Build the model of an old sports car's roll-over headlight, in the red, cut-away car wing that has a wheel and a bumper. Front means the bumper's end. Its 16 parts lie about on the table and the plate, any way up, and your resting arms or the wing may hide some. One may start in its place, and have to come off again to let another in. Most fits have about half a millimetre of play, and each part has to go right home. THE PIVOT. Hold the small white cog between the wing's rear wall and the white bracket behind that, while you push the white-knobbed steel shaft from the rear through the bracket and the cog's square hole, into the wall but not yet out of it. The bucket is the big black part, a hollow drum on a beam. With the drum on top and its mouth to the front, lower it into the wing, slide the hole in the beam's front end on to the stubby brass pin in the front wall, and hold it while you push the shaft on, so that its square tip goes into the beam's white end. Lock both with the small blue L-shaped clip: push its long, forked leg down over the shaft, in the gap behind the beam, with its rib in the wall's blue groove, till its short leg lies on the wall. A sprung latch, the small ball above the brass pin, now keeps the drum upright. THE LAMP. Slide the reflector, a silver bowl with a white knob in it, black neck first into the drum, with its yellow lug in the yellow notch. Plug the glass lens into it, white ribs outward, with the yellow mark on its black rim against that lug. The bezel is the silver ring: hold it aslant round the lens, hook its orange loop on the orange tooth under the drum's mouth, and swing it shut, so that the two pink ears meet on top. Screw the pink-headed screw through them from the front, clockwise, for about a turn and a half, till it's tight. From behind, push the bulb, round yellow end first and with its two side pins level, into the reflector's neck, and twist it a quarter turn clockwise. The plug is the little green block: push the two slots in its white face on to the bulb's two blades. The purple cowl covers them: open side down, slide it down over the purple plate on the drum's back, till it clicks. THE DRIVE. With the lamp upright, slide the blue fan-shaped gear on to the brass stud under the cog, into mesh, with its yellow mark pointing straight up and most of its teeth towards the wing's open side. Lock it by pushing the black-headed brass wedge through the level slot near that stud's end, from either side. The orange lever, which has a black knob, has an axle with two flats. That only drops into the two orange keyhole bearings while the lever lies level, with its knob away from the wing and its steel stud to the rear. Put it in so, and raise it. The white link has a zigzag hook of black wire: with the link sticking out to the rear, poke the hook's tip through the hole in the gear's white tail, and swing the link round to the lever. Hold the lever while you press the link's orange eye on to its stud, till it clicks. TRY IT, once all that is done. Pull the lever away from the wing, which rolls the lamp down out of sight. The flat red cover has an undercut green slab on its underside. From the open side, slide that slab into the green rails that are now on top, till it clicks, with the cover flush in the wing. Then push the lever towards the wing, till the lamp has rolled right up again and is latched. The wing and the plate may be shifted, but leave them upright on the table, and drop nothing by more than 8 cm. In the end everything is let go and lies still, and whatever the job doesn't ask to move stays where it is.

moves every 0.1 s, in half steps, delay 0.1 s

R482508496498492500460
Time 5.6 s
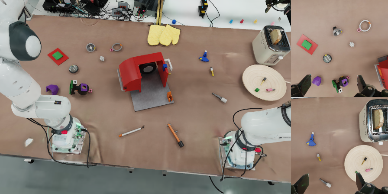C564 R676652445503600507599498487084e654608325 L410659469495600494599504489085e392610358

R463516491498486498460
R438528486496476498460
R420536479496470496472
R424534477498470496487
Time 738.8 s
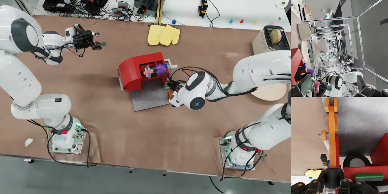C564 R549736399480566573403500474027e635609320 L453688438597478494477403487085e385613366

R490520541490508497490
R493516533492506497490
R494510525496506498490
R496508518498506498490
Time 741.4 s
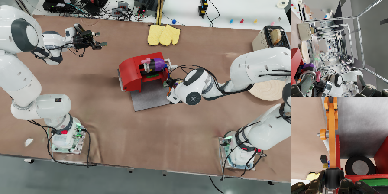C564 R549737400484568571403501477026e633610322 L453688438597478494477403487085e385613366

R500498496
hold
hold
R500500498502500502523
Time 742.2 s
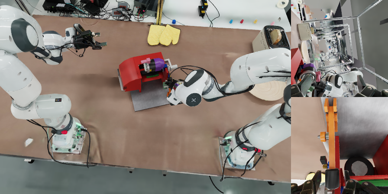C564 R549738399483568571403501476047e633610322 L453688438597478494477403487085e385613366

R503496508
R503496508
R503496508
R503496508
R503496508
R503496508
R501498506
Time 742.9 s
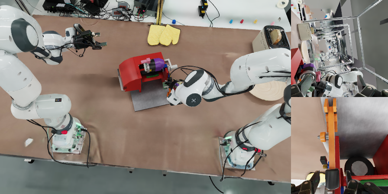C564 R549737399484568571403501477049e633610321 L453688438597478494477403487085e385613366

R501498506
hold
R502492496
R503486488
R506470475
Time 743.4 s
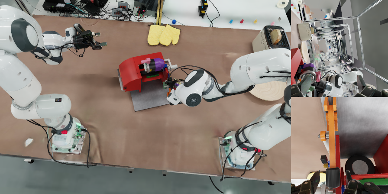C564 R549737399484568572403500478049e634609320 L453688438597478494477403487085e385613366

R508458461
R513428447
R518400436
R521394440
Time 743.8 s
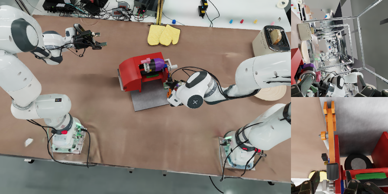C564 R549731394484568572402499479049e638608315 L453688438597478494477403487085e385613366

R521396446502494498500
R519430464
R514464481
R507490493
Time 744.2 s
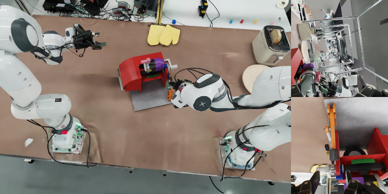C564 R552716386483566573402499479049e650607301 L453688438597478494477403487085e385613366

R500504500498496496500
R494506503495496494500
R492504503496496496500
R492504503496496496500
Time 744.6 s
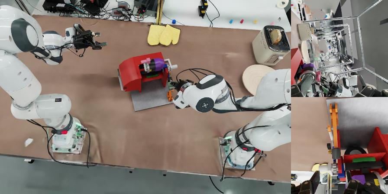C564 R553717386483566573402499479049e652607299 L453688438597478494477403487085e385613366

R492504503496496496500
R492504503496496496500
R492504503496496496500
R492504503496496496500
R492504503496496496500
R490502503
R490502503
R488502503
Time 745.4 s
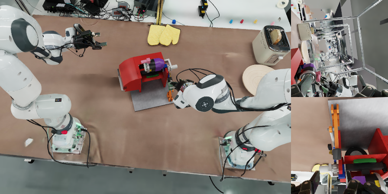C564 R554717386484567572402500478049e652607299 L453688438597478494477403487085e385613366

R488502501
R488502501
R486502501
R488502501
R486502501
R486502501
R486502501
R486502501
R486502501
R488502501
R490502503
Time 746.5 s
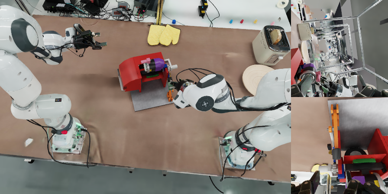C564 R553716386483567572403500477049e652607299 L453688438597478494477403487085e385613366

R494504503
R494506501
R494508501
R494508501
R494508501
R494508501
R494508501
R494506501
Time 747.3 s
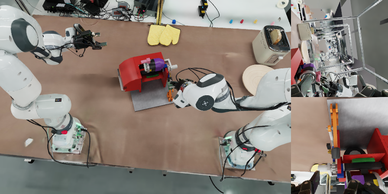C564 R553716386483568572403500477049e652607300 L453688438597478494477403487085e385613366

R496506500
R498504500
hold
hold
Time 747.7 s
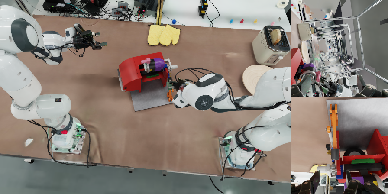C564 R552717386483568571403500477049e651607300 L453688438597478494477403487085e385613366

hold
hold
hold
hold
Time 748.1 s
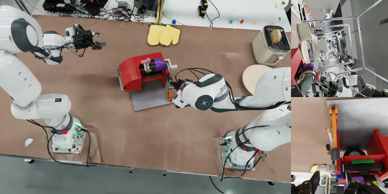C564 R552717386483568571403500477049e651607301 L453688438597478494477403487085e385613366

done
